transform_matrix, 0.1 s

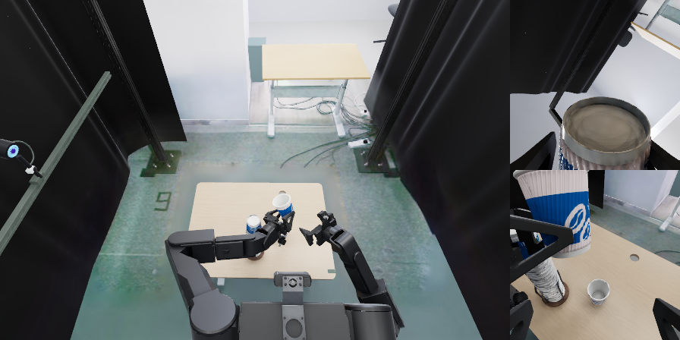R 403 -124 417, 70 56 -45, 62 -78 -1, 99. L 459 -31 410, 77 -64 0, 55 66 -52, 64. Camera -110 75 1416, 62 3 -78, 1 -100 -2
right matrix: 0.354 0.624 0.696 0.403 0.276 -0.781 0.560 -0.124 0.894 -0.006 -0.449 0.417; gripper: 0.099
left matrix: -0.328 0.550 0.768 0.459 -0.399 0.656 -0.640 -0.031 -0.856 -0.517 0.004 0.410; gripper: 0.064

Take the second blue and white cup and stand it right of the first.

right matrix: 0.333 0.630 0.702 0.410 0.266 -0.777 0.571 -0.116 0.905 -0.003 -0.426 0.436; gripper: 0.100
left matrix: -0.279 0.586 0.761 0.457 -0.328 0.687 -0.649 -0.052 -0.903 -0.430 0.000 0.396; gripper: 0.062
